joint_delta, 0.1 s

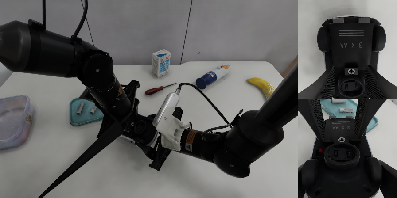R joints 46 113 -21 -6 -60 -19, 233 -16 69, 50 72 -48, 86 -44 24, 80. L joints -46 102 -61 -2 38 -108, 249 31 95, 13 -22 -97, 87 -44 22, 38. Camera 3 -15 465, 66 -2 -75, -2 -100 1

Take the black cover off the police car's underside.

R500500500500500500459 L496517509507466496499
